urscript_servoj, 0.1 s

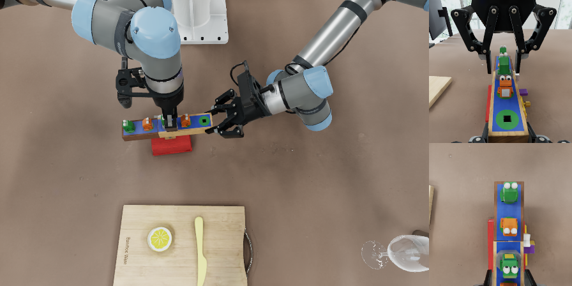R joints 36 -40 87 -99 113 -212, 494 -59 142, 0 -1 -100, -100 -7 0, 47. L joints -36 -131 -55 -192 -119 -10, 484 37 98, 6 -86 -51, -100 -7 -1, 49. Camera 848 10 803, -39 5 -92, 5 100 4
servoj([0.6259, -0.7025, 1.5199, -1.7254, 1.9724, -3.6929]) # right
rq_move(119) # right
servoj([-0.6219, -2.2874, -0.9560, -3.3479, -2.0791, -0.1777]) # left
rq_move(112) # left

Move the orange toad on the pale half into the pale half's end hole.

servoj([0.6045, -0.6665, 1.4568, -1.6505, 1.9855, -3.6481]) # right
rq_move(120) # right
rq_move(230) # left
